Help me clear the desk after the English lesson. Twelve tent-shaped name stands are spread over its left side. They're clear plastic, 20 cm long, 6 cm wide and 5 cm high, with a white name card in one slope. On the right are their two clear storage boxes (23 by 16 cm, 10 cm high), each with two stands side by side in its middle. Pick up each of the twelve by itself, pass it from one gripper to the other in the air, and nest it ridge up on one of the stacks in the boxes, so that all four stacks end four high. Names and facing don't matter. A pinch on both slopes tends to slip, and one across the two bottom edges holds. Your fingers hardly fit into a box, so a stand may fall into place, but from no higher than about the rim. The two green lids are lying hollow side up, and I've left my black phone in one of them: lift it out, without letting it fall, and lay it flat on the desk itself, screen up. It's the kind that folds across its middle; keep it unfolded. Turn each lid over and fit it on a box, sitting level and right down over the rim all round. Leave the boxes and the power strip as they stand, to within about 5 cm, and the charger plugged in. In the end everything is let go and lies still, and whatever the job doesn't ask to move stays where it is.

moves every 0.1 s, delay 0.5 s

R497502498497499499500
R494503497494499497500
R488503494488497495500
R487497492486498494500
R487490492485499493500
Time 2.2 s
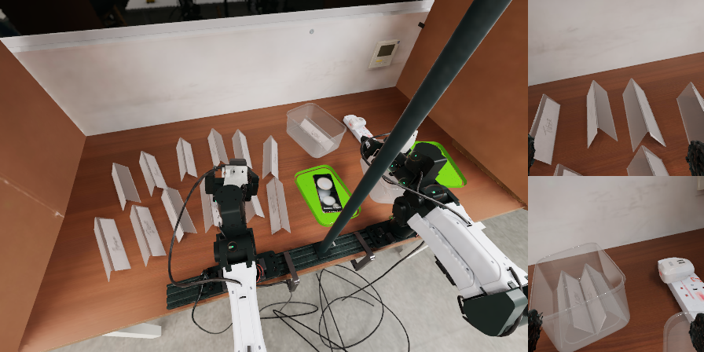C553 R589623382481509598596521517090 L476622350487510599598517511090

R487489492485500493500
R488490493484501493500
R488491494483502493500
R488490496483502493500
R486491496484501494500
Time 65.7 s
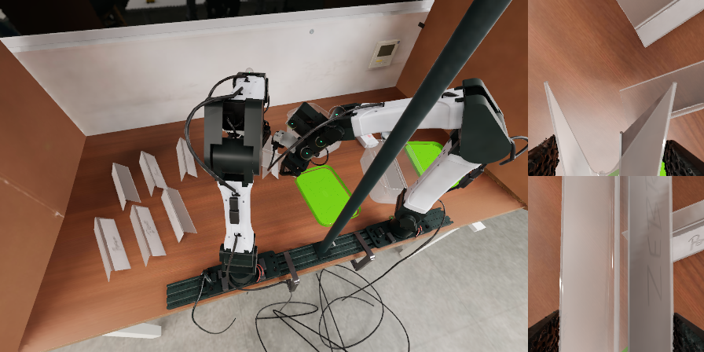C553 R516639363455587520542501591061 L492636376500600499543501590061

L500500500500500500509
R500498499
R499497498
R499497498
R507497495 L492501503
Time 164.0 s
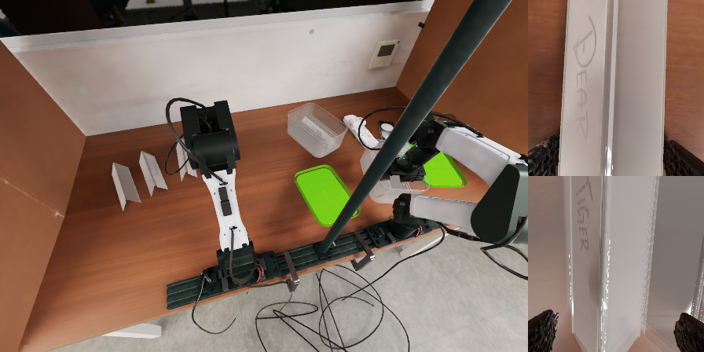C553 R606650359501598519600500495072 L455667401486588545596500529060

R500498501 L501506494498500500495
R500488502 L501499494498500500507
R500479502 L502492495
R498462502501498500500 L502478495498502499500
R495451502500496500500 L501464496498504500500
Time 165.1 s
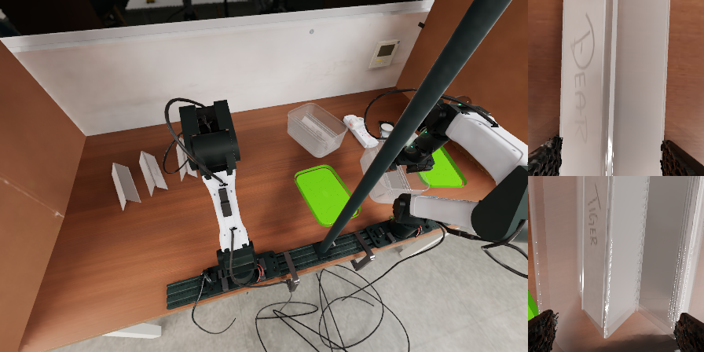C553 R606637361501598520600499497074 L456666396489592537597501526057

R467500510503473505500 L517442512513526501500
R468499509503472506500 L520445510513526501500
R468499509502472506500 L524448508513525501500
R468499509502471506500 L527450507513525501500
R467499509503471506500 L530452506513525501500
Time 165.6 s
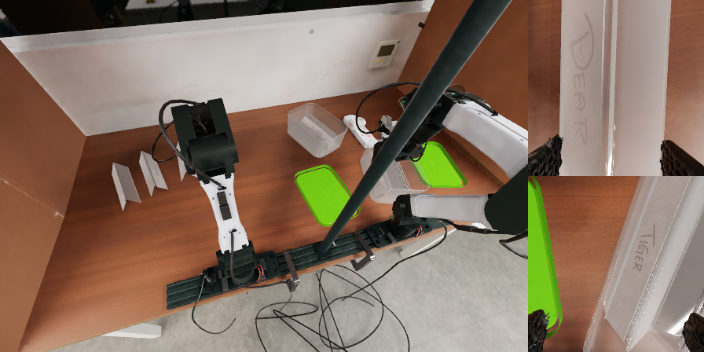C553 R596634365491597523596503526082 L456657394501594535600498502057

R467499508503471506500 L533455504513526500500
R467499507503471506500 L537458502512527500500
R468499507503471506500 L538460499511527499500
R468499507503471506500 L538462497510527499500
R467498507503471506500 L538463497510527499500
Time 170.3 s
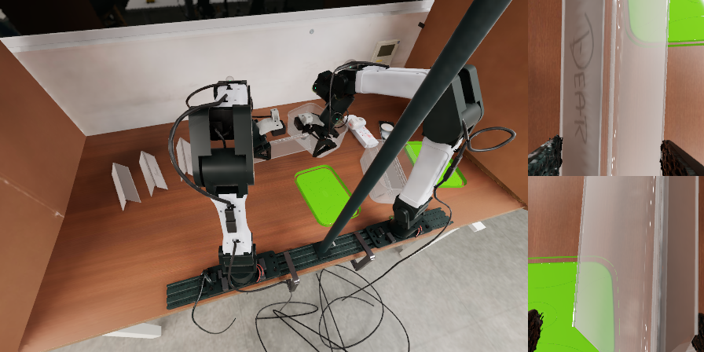C553 R538633381458589484472504596089 L502632375545589511525500403057

R493499507504502500500
R491499506504502500500
R491499506503502499500
R493498506503502499500
R496498507503502500495
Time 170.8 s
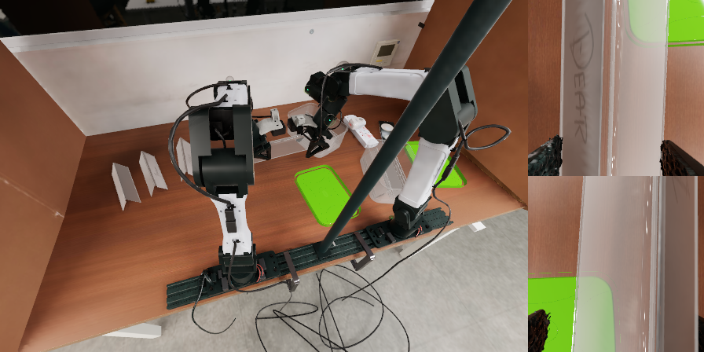C553 R533634380458589484474504596081 L502632375545589511525500403057

R498498507503502500495
R499498508504501500494
R499498508504501500494
R499498508504501500494
R499498507503501500494
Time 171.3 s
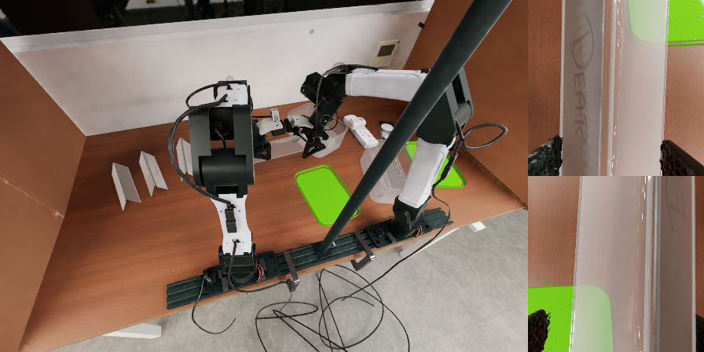C553 R530634379458589485474504596080 L502632375545589511525500403057

R499498506503501500494
R500499504502501500494
R501499503501501499494
R501499501501500500494
R500499501500500500494
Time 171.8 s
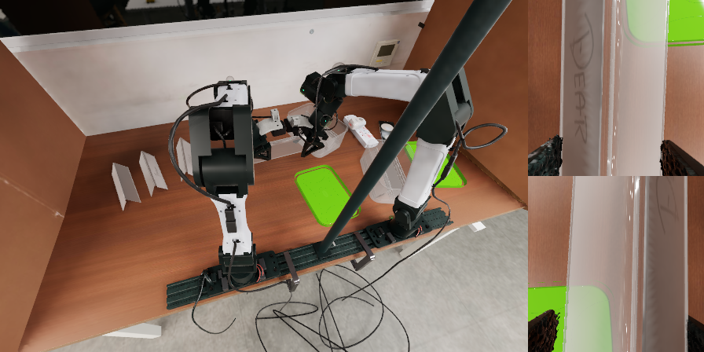C553 R530634380458590486474503597069 L502632374545589511525499403057

R500499501500500500494
R500499501500500500494
R500499501500500500495
R500499501500500500507
hold
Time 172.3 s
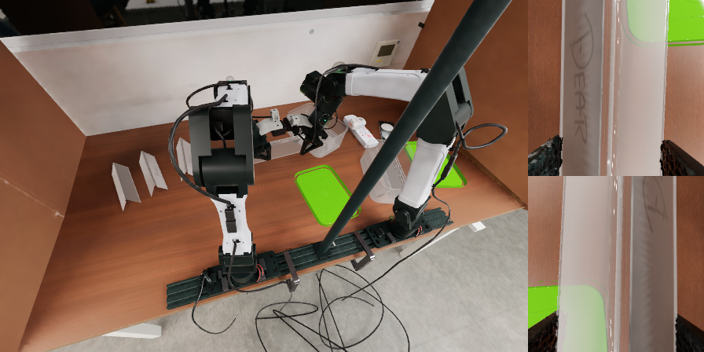C553 R530634381458590488475502597060 L502632374545589511525499403057

hold
hold
hold
L500501500500500500520
L500501500500500500520
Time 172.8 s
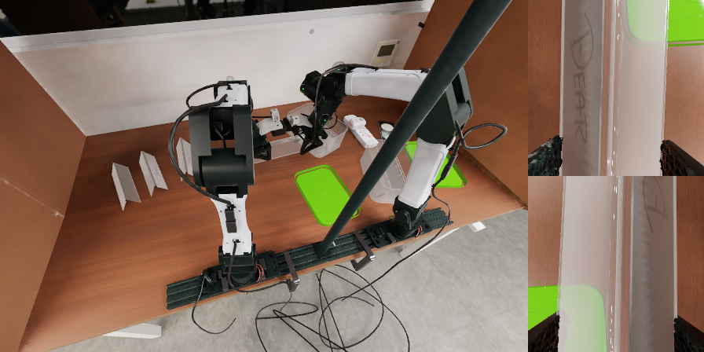C553 R530634381458590488475502597058 L502632374545589511525499403057

L500501500500500500510
R501502498
R501502498
R501502498
R507502499 L492501498
R513502501 L483502496
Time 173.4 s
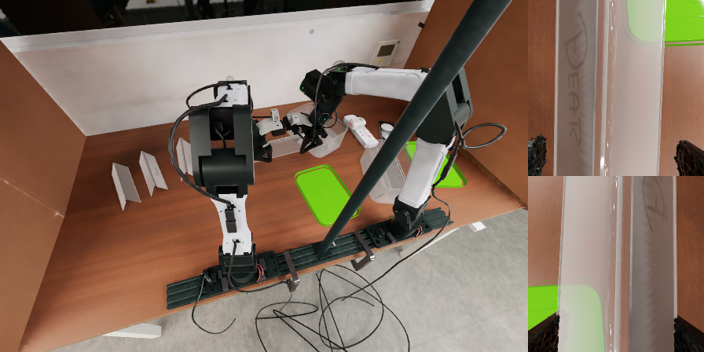C553 R530633381458590488475501597058 L502632374545589511526499403076

R526502504 L471504495500494500500
R538502507 L460506494500488499500
R533499503 L468504495500489499500
R533495506502502502500 L472502499501487499500
R534493508502504503500 L474503502502485500500
R531493507502505503500 L477503502501485499500
R526495510501509503500 L474504501499481499500
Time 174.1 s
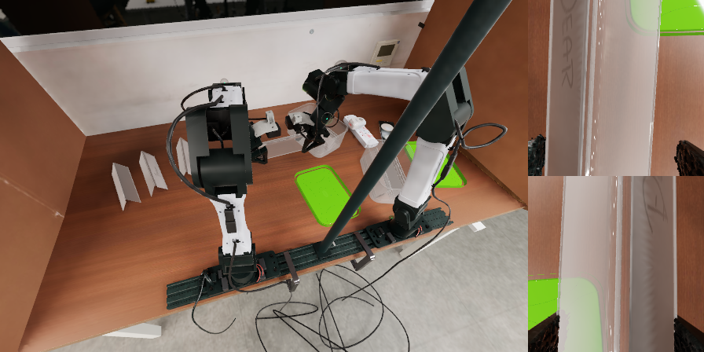C553 R534634383459590488476502597058 L497634373544589512529498404076

R520497510501513503500 L470505502499478499500
R518498513501517503500 L464507501499474500500
R517497513500520503500 L463507501499473500500
R516497513500521503500 L464507500498472499500
R516498513500522502500 L464507500498472499500
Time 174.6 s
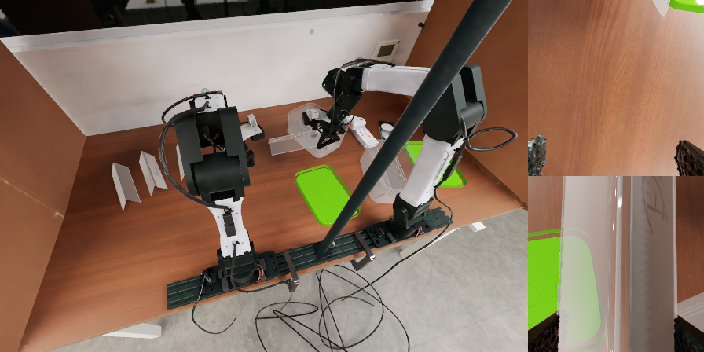C553 R547635389459591492484502599058 L486636373542589520544500410076

R517498513499523502500 L464508499498471499500
R518498513499524501500 L463508499498471499500
R519498514500524501500 L463508499498471499500
R519499514500524501500 L463507500498471499500
R519499514500524501500 L463508499498471499500
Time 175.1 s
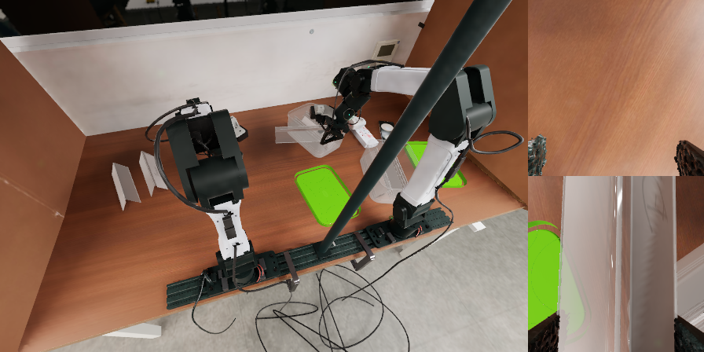C553 R552636396455589503505500600058 L473640375534588533569500428076

R519499514499524501500 L462509499498471499500
R520499514500524500500 L462512498497470499500
R520499515500525500500 L462513498497470498500
R521499515500525500500 L461517497496470497500
R521499515500525501500 L460520496496470497500
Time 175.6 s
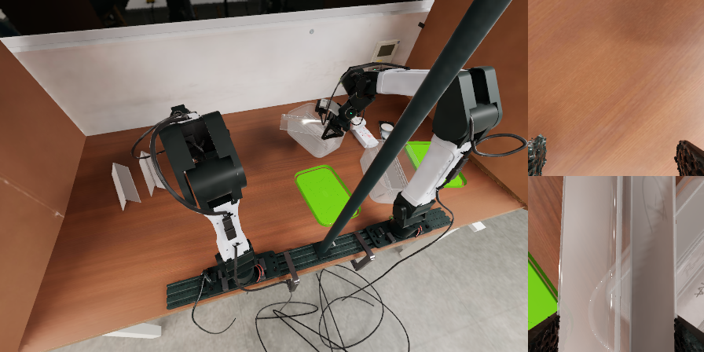C553 R557637404456588516533500594058 L459643376521588542589501455076

R521500515500524501500 L462521495496471497500
R519501512500522500500 L465519495496474497500
R517502510500519500500 L470518495496477497500
R516503507499516499500 L474516496496481498500
R515504505499513499500 L476511498497484499500
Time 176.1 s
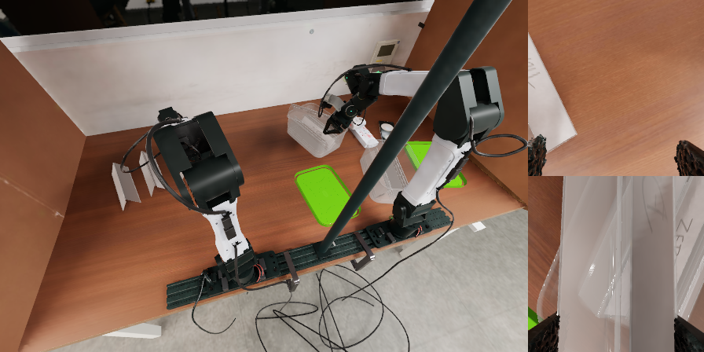C553 R561638412461588528558500581058 L445645378505587548599502487076

R514504505499511499500 L478508499498486500500
R512504505500509499500 L478506501499488500500
R511505505500508499500 L479504502500489501500
R511505504500508499500 L479504503500489501500
R511506504499508499500 L479503503500490501500
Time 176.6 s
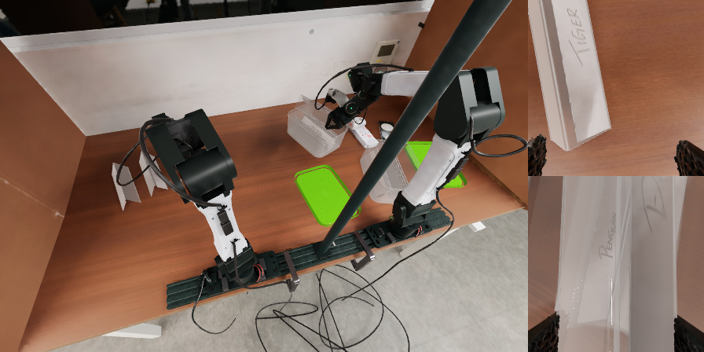C553 R565638417467587536575501566058 L436650378495589546599500513076

R511507503499507498500 L480503502500491501500
R509507502499505498500 L482501503500493501500
R508506502499504498500 L485499504500494501500
R507505501500503498500 L486498504500495501500
R507505501 L487498504500496501500
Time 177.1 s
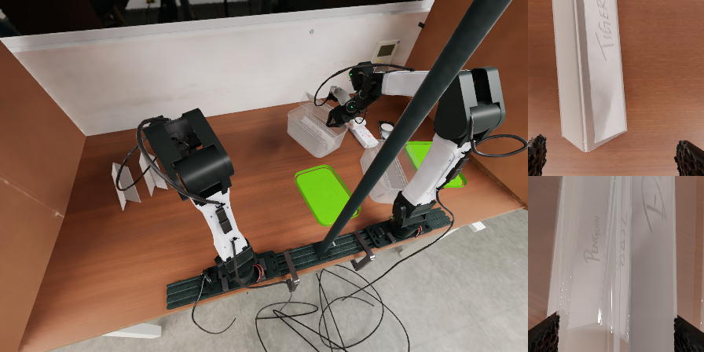C553 R567637419470587540580501559058 L432653377490589544597499523076

R507504501 L487499504500496501500
R506505499 L491500502500497501500
R505505499 L495500500
R502503498 L497499501
R501502499 L498499501
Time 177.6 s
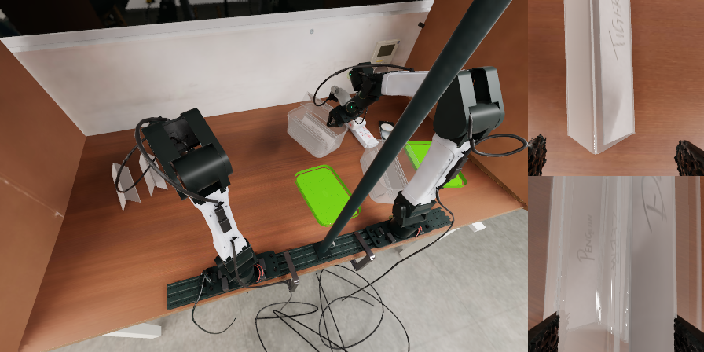C553 R568638420471587540582501557058 L430653377488589543596499527076

hold
hold
hold
hold
R500501500497500499500 L499506503
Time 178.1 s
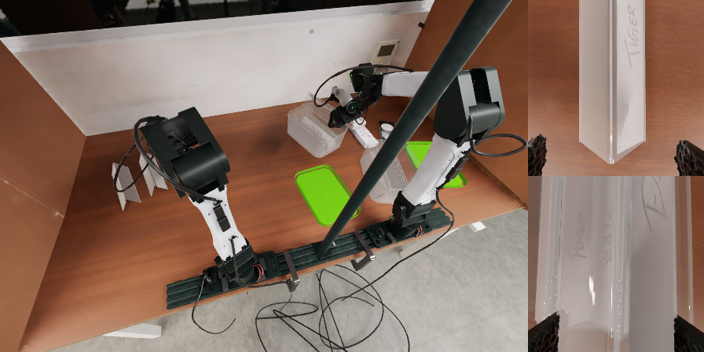C553 R569639420474587541584500555058 L427653378486589543595500530076

R500504501494501497500 L498511506
R499507502491501495500 L496520511500499500500
R498503508491502493500 L496525514
R496500509491502492500 L497526516
R496500510492502492500 L498524515499499499500
R493501509493501493500 L500518512
R492501507494500494500 L503512510
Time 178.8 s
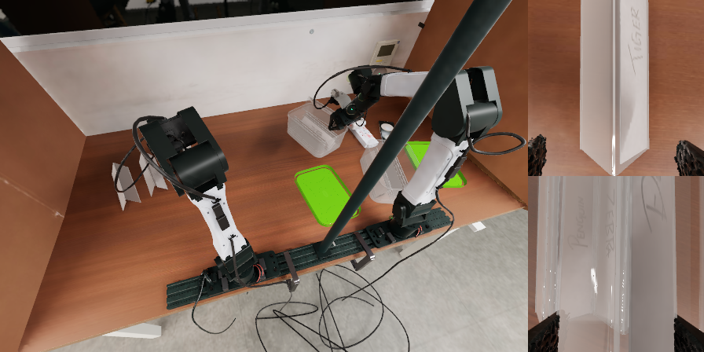C553 R570642418475590535584502555058 L426655379486589543595500530076

R492503507497500496500 L505509507
R492504506 L506510506
R494502505501500499514 L507508505500502500495
R495500504502500499513 L508507503499502500495
R496498504501500499507 L509507502499502499494
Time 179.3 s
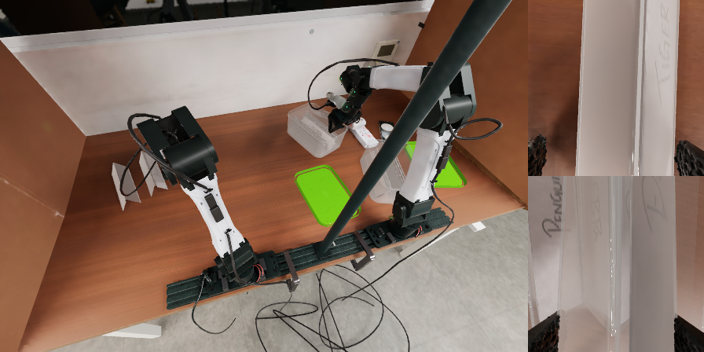C553 R571646419486597519586502551058 L423665383485589542594500533076

R496499502 L509507501498502499494
R496499501 L509507501498502499494
R496499501 L509507501498502499494
R496499502 L508506501498502499494
R496498502 L507506500498501499494
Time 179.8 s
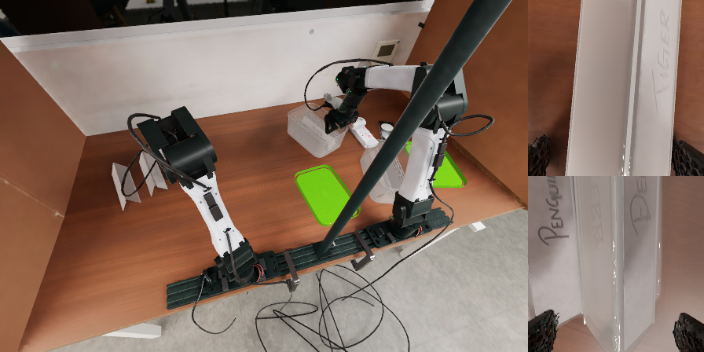C553 R570647421488598518586502550071 L422667385484589544594500534071

R497498501 L506506499498501499494
R498498500 L505506498499501499495
R499499499 L505506497499501499495
R499492499 L505497497499501499507
R499486499 L505488497
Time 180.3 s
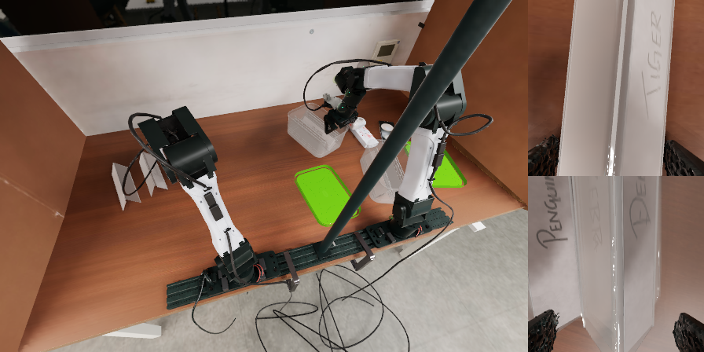C553 R570648421489598518586500550071 L423667385484588544594501533062

R498472500501498501500 L504470497499505499500
R497461500502497501500 L503452499500510500500
R492463495504490503512 L500438503503517502500
R488470490505484505512 L496425510509523504500
R487479482505479506506 L502424514513527505500
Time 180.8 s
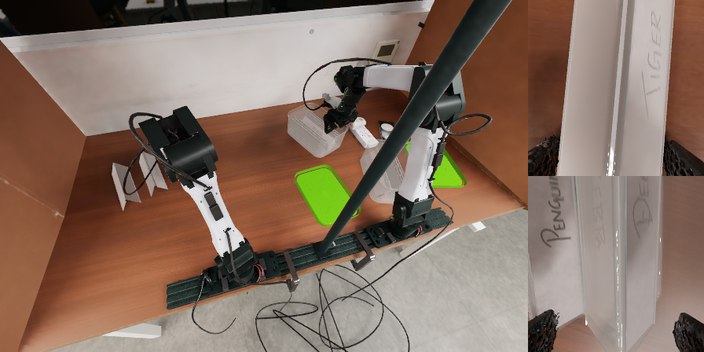C553 R570646421489598517586501551071 L423667386484589544594501533061

R485482478505477508500 L510428512514528505500
R484487475504476508500 L521441507513528505500
R484492476504476508500 L529450505512527504500
R487494481503481507500 L523458505511521504500
R488493481503482507500 L530463504510522503500
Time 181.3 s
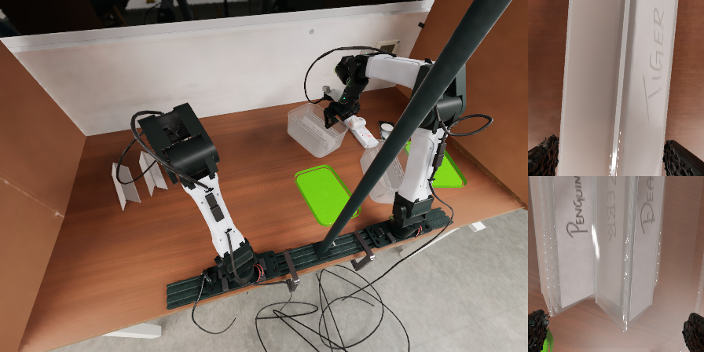C553 R568638419488598516582501557082 L429659382498594534598496517061

R487492480504481507500 L536467500509523502500
R488492482503483507500 L531469498508519501500
R488492481503482507500 L534469497509520501500
R487493480503480508500 L537471496509521501500
R489493482503483507500 L532473496508518501500
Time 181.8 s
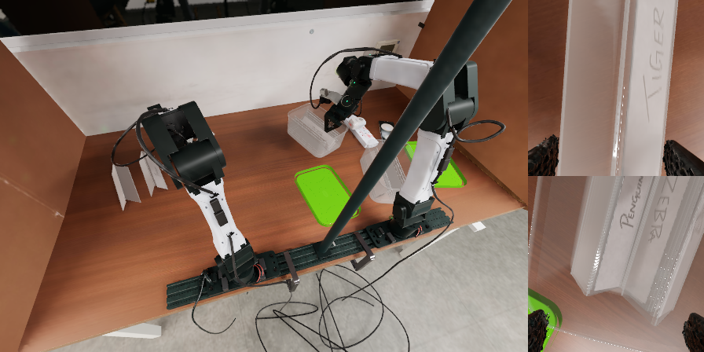C553 R564636412479597514566504575082 L438649383508592538599496487061

R488492481504482508500 L534472497508520500500
R487492479504481508500 L537472495508521500500
R489492482504484507500 L530473497508518500500
R488492481504482508500 L533472497509519500500
R487493479503481508500 L536472495508521499500
